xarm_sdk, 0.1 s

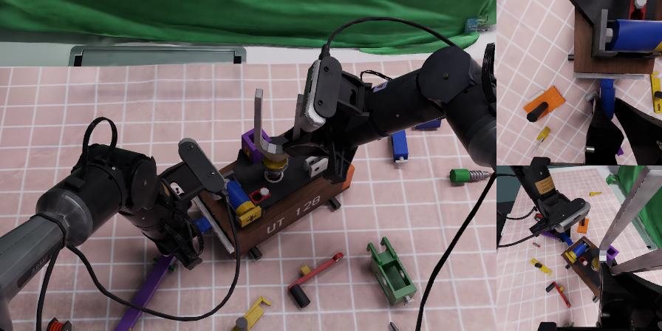R 429 -33 166, 9 71 -70, 99 -13 0, 14. L 347 112 63, 14 -21 -97, -82 -58 1, 21. Camera -1 14 861, 49 1 -87, 3 -100 0
right.set_servo_cartesian([429.2, -32.6, 166.4, -179.7, -45.4, 82.1])
right.set_gripper_position(118)
left.set_servo_cartesian([347.0, 112.2, 62.8, 179.5, -14.8, -54.7])
left.set_gripper_position(179)

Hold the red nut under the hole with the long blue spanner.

right.set_servo_cartesian([430.0, -32.6, 163.3, -179.9, -45.5, 82.1])
right.set_gripper_position(70)
left.set_gripper_position(0)
